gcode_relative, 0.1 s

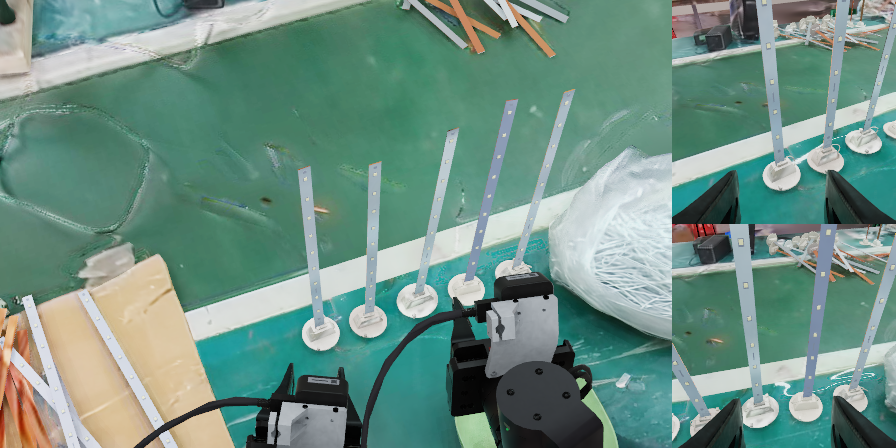R 299 -216 145, 95 -16 -27, -17 -99 -1, 44. L 301 -53 102, 91 -38 -15, -39 -92 -5, 43. Camera 2 4 848, 51 -15 -84, -32 -95 -3

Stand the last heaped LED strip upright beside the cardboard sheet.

T2 G91 G1 X-0.5 Y0.7 Z-3.6 A0.6 B0.2 C0.0 S44.1
